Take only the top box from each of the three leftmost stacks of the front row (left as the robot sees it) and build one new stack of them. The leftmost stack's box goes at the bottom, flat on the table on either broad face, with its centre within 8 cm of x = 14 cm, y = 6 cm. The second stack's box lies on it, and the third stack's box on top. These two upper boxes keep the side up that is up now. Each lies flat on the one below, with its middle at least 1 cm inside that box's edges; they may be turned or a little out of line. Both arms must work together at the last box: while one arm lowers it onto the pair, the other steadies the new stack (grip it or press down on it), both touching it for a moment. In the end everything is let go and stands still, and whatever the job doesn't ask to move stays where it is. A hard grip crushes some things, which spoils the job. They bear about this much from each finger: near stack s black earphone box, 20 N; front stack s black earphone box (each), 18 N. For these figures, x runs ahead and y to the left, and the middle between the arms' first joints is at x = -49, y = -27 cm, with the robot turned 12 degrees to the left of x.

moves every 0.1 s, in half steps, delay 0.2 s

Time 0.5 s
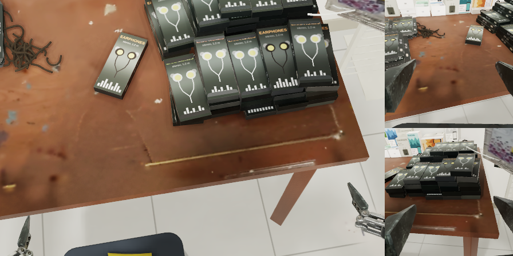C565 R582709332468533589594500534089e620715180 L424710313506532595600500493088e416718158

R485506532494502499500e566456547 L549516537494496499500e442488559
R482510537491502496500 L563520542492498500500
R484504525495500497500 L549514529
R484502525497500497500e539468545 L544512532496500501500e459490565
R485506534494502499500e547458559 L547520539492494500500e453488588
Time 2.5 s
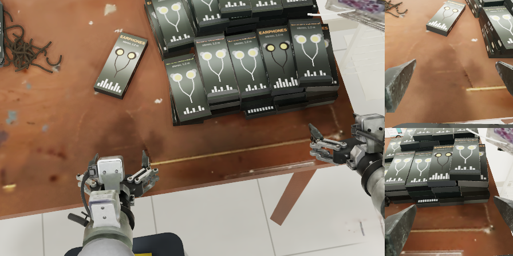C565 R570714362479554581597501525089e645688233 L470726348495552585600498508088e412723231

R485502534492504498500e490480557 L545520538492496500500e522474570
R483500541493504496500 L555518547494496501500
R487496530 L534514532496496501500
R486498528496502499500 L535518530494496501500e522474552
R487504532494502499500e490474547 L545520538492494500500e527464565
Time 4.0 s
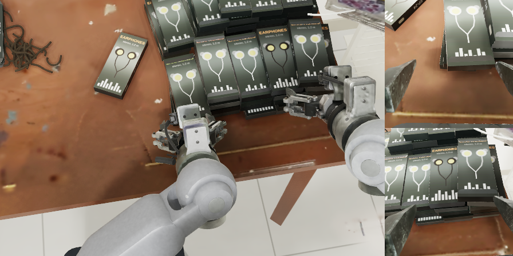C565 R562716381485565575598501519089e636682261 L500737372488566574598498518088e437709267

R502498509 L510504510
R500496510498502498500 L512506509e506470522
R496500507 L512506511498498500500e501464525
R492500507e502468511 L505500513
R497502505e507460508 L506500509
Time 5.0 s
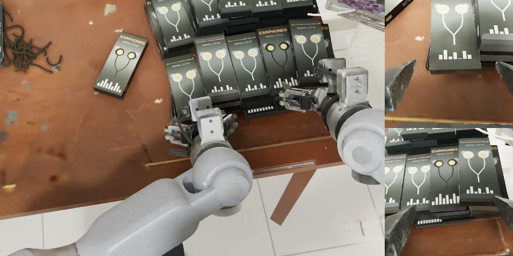C565 R560716383487566574598500518089e635673265 L505739375486567573598499520088e439699275

hold
hold
hold
hold
L499526504
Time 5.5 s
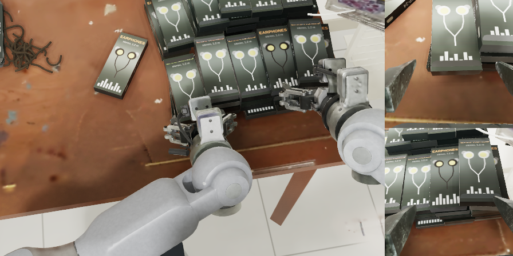C565 R560716383486566574598500518089e635673265 L505739376486567573598499520088e439698275

L498552508
L494562511
L491552512
L488528508
L485514503e489488504
L485504505e486482507
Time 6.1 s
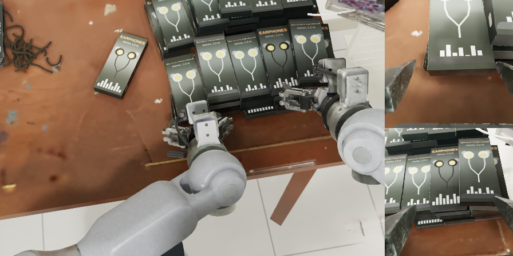C565 R560716383486566574598500518089e635673265 L504749378486566573598499520088e439700274

L484496507
L490498516500500502494
L495500523498500500494
L498500518500500500488
L499498506500500500488
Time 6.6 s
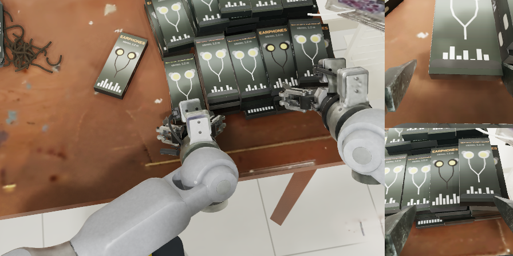C565 R560716383486566574598500518089e635673265 L500750381486567573598499520086e437698275

L504500499500500500488
L504500499500500500488
L504498499500500500488
L502498500500500500488
L502500500500500500488
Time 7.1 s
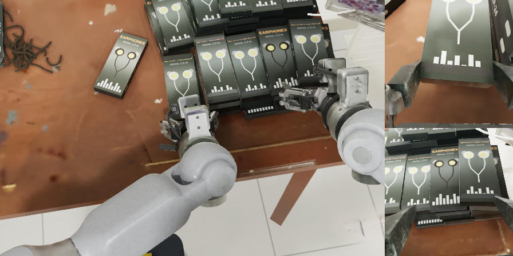C565 R560716383486566574598500518089e635673265 L500750382486567573598499520070e438697275

L502500500500500500494
L502500500500500500494
L500488500500500500494
L500476500500500500504
L498454500
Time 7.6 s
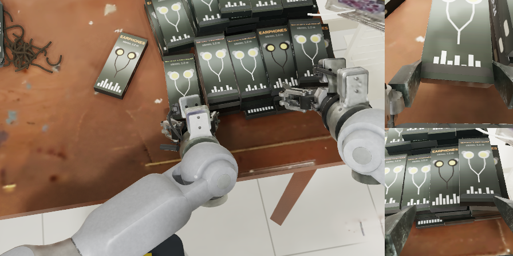C565 R560716383486566574598500518089e635673265 L500750382485567573598500520069e438697275

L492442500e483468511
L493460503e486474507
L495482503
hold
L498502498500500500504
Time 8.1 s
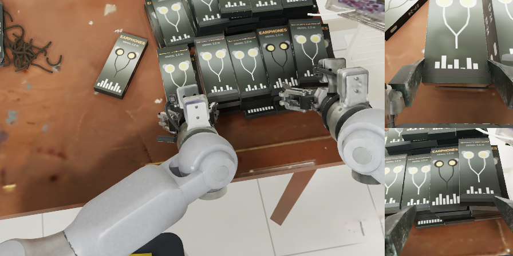C565 R560716383486566574598500518089e635673265 L499741383486567573598499520068e436693277

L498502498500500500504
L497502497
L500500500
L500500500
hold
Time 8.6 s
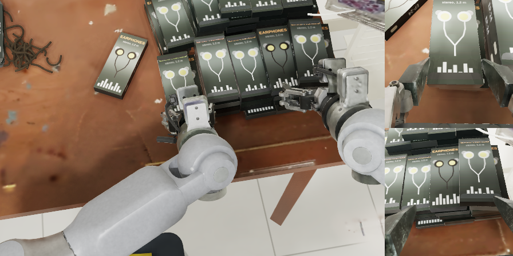C565 R560716383486566574598500518089e635673265 L499741382486567573598499520059e436693277

hold
L497506514500502500529
L492512529500504500529
L485518540500504502521
L484522544500504502507
L486526536
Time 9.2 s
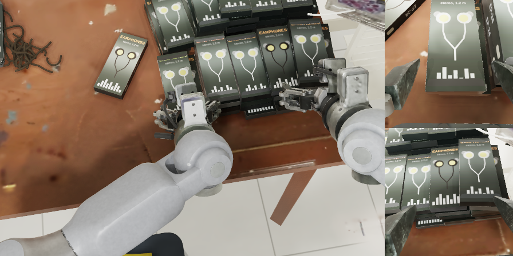C565 R560716383486566574598500518089e635673265 L498743386488567573598499518083e436692277

L487530530
L494526519500500500493
L495522513500500500493
L497512505500500500487
L502504502500500500487
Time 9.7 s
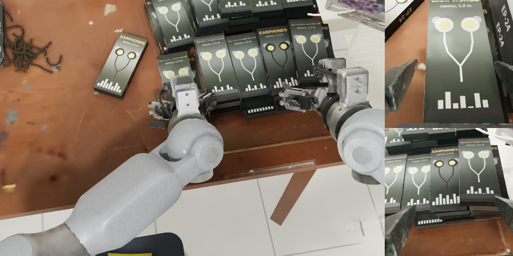C565 R560716383486566574598500518089e635673265 L496749393488567573599499516084e438692278

L504500501500500500487
L502500500500500500487
L502500500500500500487
L500500500500500500490
L500500500500500500494
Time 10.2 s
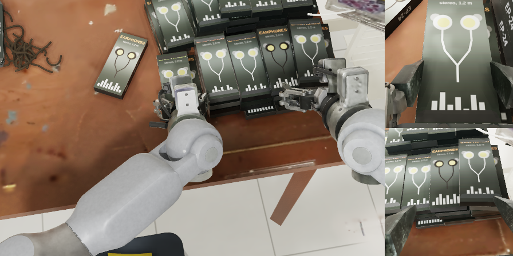C565 R560716383486566574598500518089e635673265 L496750394488567573599499516065e439692278

L500500500500500500494
L500500500500500500494
L500488500500500500504
L498476500
L496456501
L491440502
L493456503
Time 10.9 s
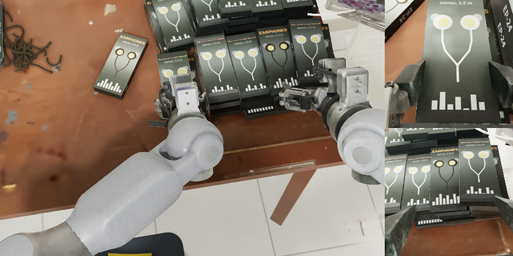C565 R560716383486566574598500518089e635673265 L496747393488567573599500516064e438691278

L500482502
hold
Le496492501
Le496492501
L498496502
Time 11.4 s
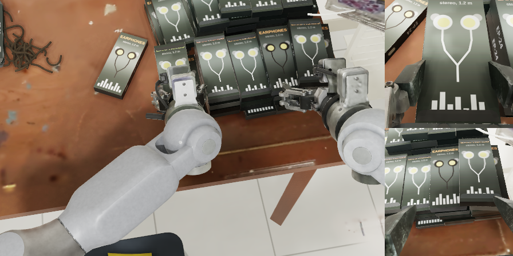C565 R560716383486566574598500518089e635673265 L495741394488567573599499516064e437689279

hold
hold
hold
hold
hold
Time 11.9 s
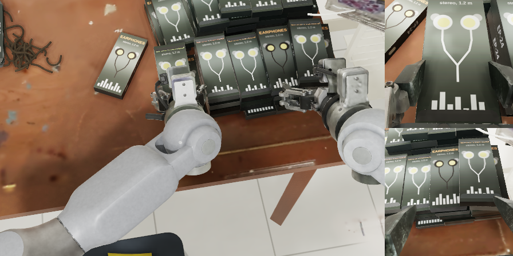C565 R560716383486566574598500518089e635673265 L495741394488567573599500516064e436688279

hold
L479502483500496500500
L458504466500492500500
R489504506 L448508454500488500500
R475508511e487482522 L451506451500486498500
R471510510e486478526 L460504457500488498500
R468510514 L458502458500488500500
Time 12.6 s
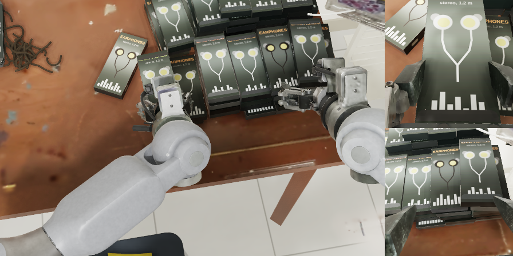C565 R559717384486566574598501518089e635673266 L485741387482567573597500524064e429690276

R462512516 L453502453498486500500
R456516515 L453504453498486500500
R455516519 L452504455500486498500
R451518520e465490538 L451506453500486498500
R451520520e465486538 L450506455500486500500
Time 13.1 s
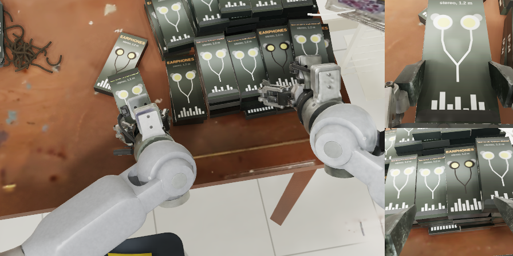C565 R550720388486566574598501518089e629672274 L473742376473567569593500536064e421693270

R453518521 L454516457500486500500e468498479
R451518520 L454524457500486500500e468498477
R451518518 L452528457500488502500
R446520521 L466544468
R439524526e447500538 L477562475
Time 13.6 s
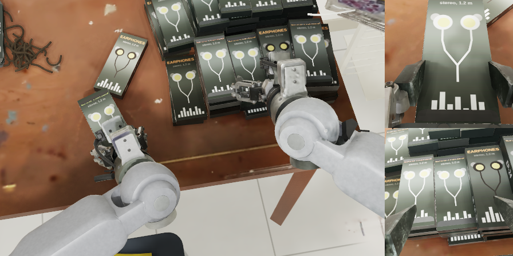C565 R537724392486566574598501518089e620672282 L459745365464567566588499548064e413694264

R455520517e461492528 L485550483
R460514516 L494538491
R457516521 L498536500
R451518518 L498534498
R460516516 L501522496
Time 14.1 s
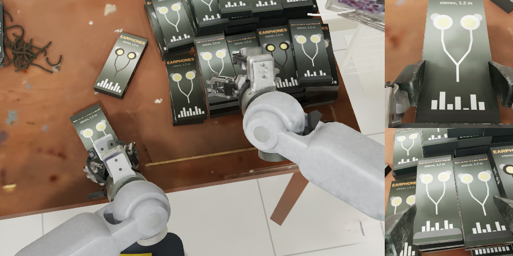C565 R526729398486566574598501518089e609673289 L455755361463566565587499550064e410697260

R479510510 L502508500500500500525e499492506
R491506502 L502504500498500500525e499490506
L500500502500500500518
L498500502500500500506
hold
